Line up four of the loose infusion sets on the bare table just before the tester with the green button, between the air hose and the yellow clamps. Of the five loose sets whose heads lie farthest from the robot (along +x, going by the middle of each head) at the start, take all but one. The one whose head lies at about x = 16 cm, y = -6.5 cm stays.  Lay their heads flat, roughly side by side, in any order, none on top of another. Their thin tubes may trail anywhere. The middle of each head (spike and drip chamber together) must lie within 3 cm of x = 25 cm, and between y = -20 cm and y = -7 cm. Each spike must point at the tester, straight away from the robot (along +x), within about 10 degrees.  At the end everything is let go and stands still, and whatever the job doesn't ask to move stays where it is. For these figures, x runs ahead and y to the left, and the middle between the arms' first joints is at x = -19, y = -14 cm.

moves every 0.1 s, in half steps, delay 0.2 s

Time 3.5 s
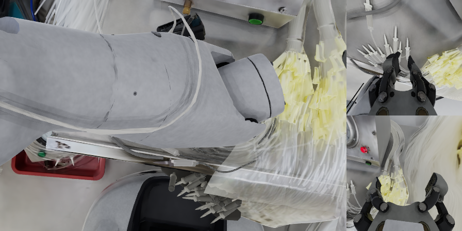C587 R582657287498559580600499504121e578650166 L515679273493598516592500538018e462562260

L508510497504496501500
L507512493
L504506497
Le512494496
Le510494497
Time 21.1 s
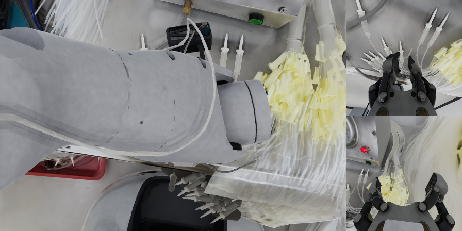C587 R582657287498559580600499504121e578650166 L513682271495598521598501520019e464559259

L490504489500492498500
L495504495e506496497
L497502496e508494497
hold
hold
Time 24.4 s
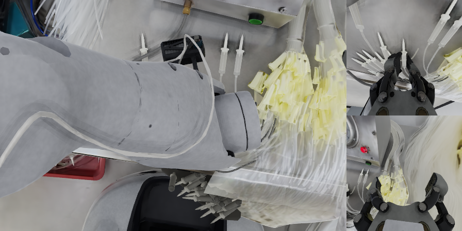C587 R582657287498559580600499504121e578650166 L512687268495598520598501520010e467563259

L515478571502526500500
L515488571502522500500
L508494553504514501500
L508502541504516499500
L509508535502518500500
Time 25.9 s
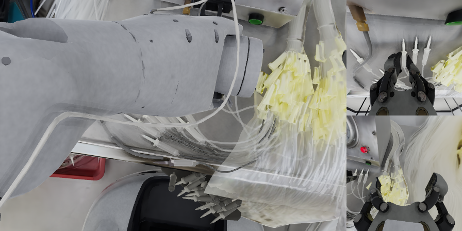C587 R582657287498559580600499504121e578650166 L517689289503598520599501485010e468565259

hold
L503498504
L503498504
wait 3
L500498502500500500514
L500500502500500500508
hold
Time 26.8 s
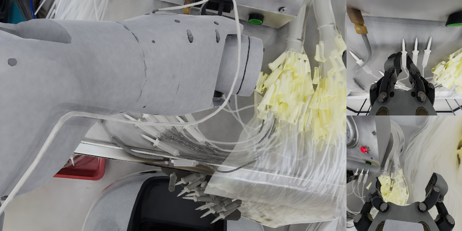C587 R582657287498559580600499504121e578650166 L517690289503598521599501484016e468566259

hold
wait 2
L496476499500498500500
L491452497500496500500
L473446498502488498500
L457454494502484498500
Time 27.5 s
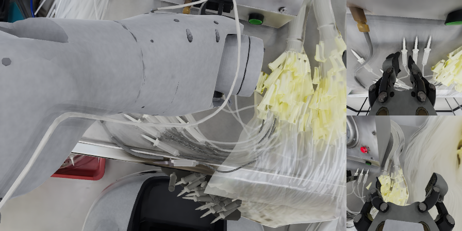C587 R582657287498559580600499504121e578650166 L516684288502598521599500487019e465562259

L439472487500484500500
L435482486500486500500
L445490486498490500500
L446496488498490500500e452494503
L446502488500488500500e452498503
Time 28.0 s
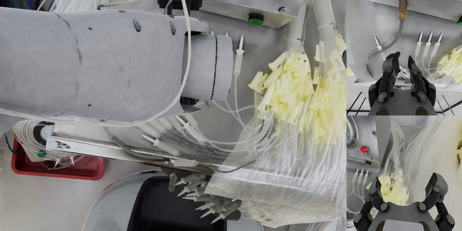C587 R582657287498559580600499504121e578650166 L503679286500598521600500497019e456555259

L452504487500490500500
L464504487498492500500
L471506494500492500500
L475508496500494500500
L479510493498494500500
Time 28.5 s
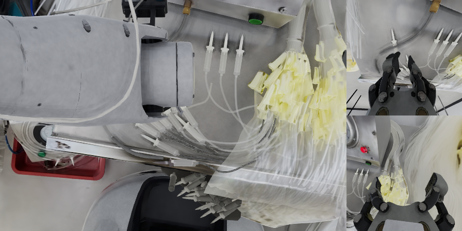C587 R582657287498559580600499504121e578650166 L493680284499598522600500505019e447554260

L483510494
L485508494500496500500
L485508494
L487508494498496500500
L485508494498494500500
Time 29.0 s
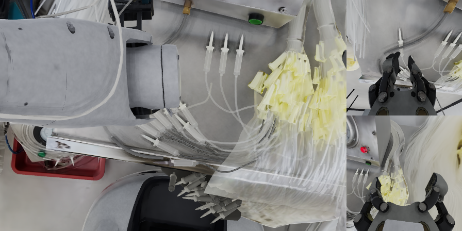C587 R582657287498559580600499504121e578650166 L488682282498598521600500509019e445555260

L489506496
L495504497
hold
hold
hold
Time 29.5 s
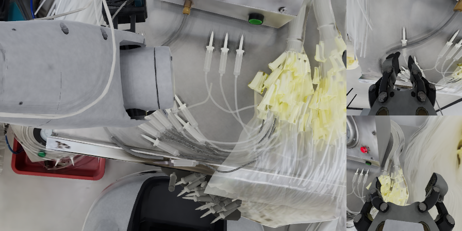C587 R582657287498559580600499504121e578650166 L487683282497598521599501510019e444556260

L501512492
L502522488
L504524485500498500500
L505514491
L503512495
L502512500
L502514500
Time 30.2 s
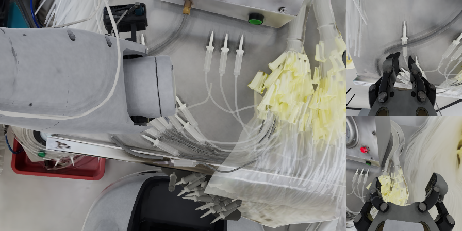C587 R582657287498559580600499504121e578650166 L487687280497598521599500512019e445559261

L500512500
L499510504
L500510510
L499508508
L500504502500500500488
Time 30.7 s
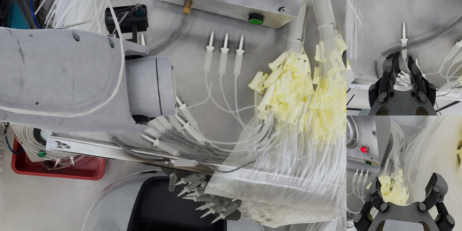C587 R582657287498559580600499504121e578650166 L487690281497598521599500512019e446561261

L500502500500500500488
L500500500500500500494
hold
hold
hold
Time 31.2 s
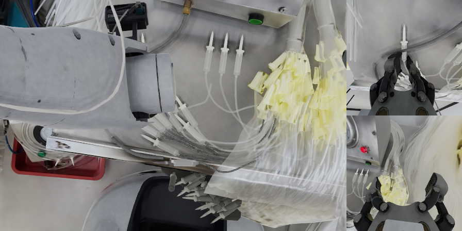C587 R582657287498559580600499504121e578650166 L487690281497598521599500512011e446562261

L500500500500500500504
hold
L500500500500500500490
hold
L502498490494500499504
L503494479490500500500
L504488471484500498500
L503484469477500497500
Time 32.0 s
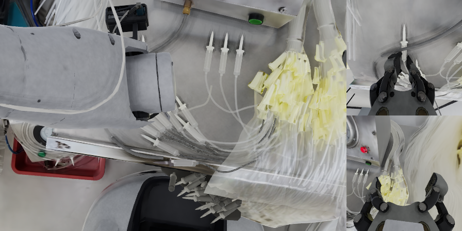C587 R582657287498559580600499504121e578650166 L488690278498599515599501512011e445561261

L504482475479504497500
L505484481486506498500
L504486485490504500500
L501490492494502499500
L503492495498504498500
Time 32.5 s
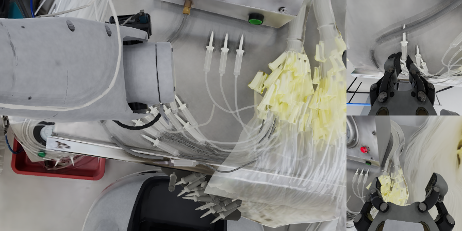C587 R582657287498559580600499504121e578650166 L489687271499600499600501509011e445558261

L507494493498506500500
L509494491498508500500
L509492491498508500500e498500500
L507492491498506498500e496500501
L507496491498504498500
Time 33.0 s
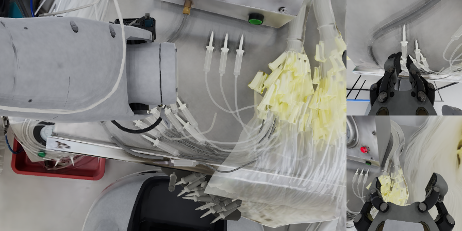C587 R582657287498559580600499504121e578650166 L490685269499600497600501503011e445557261

L503498495
hold
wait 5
L514486502512506500500
L529476504526510500500
L550480513526512498500
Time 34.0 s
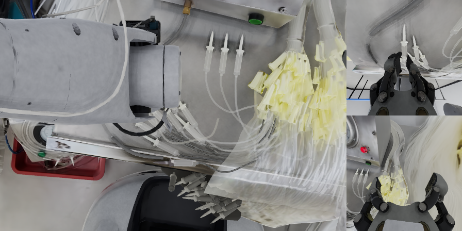C587 R582657287498559580600499504121e578650166 L491684268499600500600501500011e447557260

L562492523522514499500
L543498520514508498500
L534510523508506499500
L532514538508506499500
L534514539508506499500
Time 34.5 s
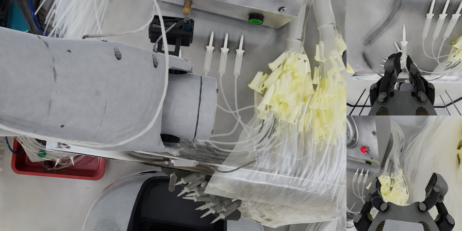C587 R582657287498559580600499504121e578650166 L503682273501598518600500491011e453556260

L519510521
L511514517
L509518519498502500500
L507518521
L505514517
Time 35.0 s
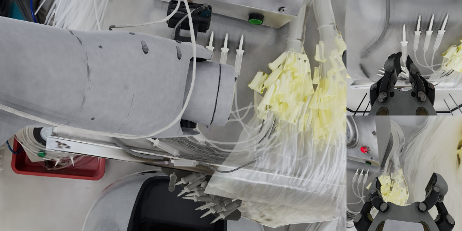C587 R582657287498559580600499504121e578650166 L508685281502598521599501487011e458560260

L504512512
L501514508
L501516504
L501516504
L501516504
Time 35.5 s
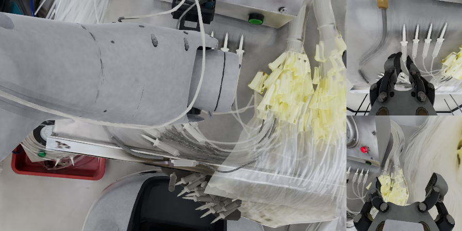C587 R582657287498559580600499504121e578650166 L509687284502598521599501487011e460562260

L498514502
L498508500
hold
hold
hold
